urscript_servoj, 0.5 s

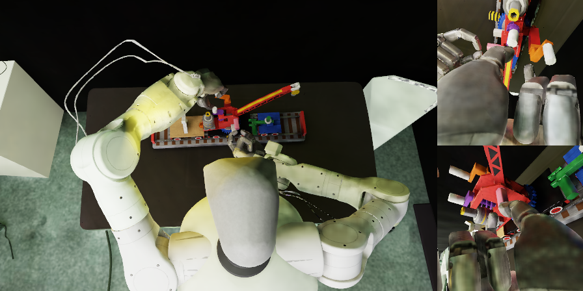R joints 48 -49 8 113 126 7 -7, 432 -34 176, 98 13 -17, 10 -98 -17, 9, tips -28 -88 194, -25 -101 194, -15 -76 99, 4 -80 92, 22 -87 79. L joints 135 -18 -58 86 -66 1 12, 518 45 265, -3 -4 -100, 80 -61 0, 28, tips -34 86 194, -32 121 194, -12 79 97, 5 80 91, 24 86 80. Camera 3 52 1301, 32 -1 -95, -7 -100 -1
servoj([0.8430, -0.8498, 0.1449, 1.9711, 2.2077, 0.1265, -0.1170]) # right
rq_move(230) # right
set_thumb([-0.028, -0.088, 0.194]) # right
set_index([-0.025, -0.101, 0.194]) # right
set_middle([-0.015, -0.076, 0.099]) # right
set_ring([0.004, -0.080, 0.092]) # right
set_little([0.022, -0.087, 0.079]) # right
servoj([2.3504, -0.3086, -1.0065, 1.5035, -1.1528, 0.0187, 0.2113]) # left
rq_move(180) # left
set_thumb([-0.034, 0.086, 0.194]) # left
set_index([-0.032, 0.121, 0.194]) # left
set_middle([-0.012, 0.079, 0.097]) # left
set_ring([0.005, 0.080, 0.091]) # left
set_little([0.024, 0.086, 0.080]) # left

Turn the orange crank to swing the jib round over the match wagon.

servoj([0.8368, -0.8407, 0.1400, 1.9589, 2.1999, 0.1325, -0.1249]) # right
rq_move(227) # right
set_middle([-0.015, -0.076, 0.100]) # right
servoj([2.3078, -0.2872, -0.9782, 1.4132, -1.0741, 0.0672, 0.1889]) # left
rq_move(175) # left
set_index([-0.032, 0.120, 0.193]) # left
